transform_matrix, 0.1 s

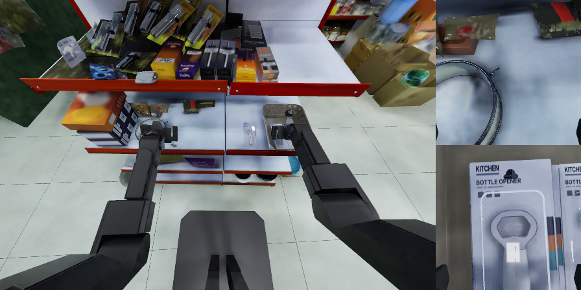R 634 -302 43, 49 -2 -87, -3 -100 0, 88. L 602 284 139, 83 11 -54, 4 -99 -14, 99. Base. Camera 216 26 656, 50 1 -87, 1 -100 -1
right matrix: 0.873 -0.032 0.487 0.634 -0.026 -0.999 -0.019 -0.302 0.487 0.004 -0.873 0.043; gripper: 0.088
left matrix: 0.549 0.044 0.835 0.602 -0.094 -0.989 0.113 0.284 0.831 -0.141 -0.539 0.139; gripper: 0.099
base: 0.000 0.000 0.000

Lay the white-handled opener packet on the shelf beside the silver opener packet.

right matrix: 0.872 -0.035 0.488 0.634 -0.030 -0.999 -0.018 -0.303 0.488 0.001 -0.873 0.043
left matrix: 0.550 0.044 0.834 0.602 -0.094 -0.989 0.114 0.284 0.830 -0.141 -0.540 0.139
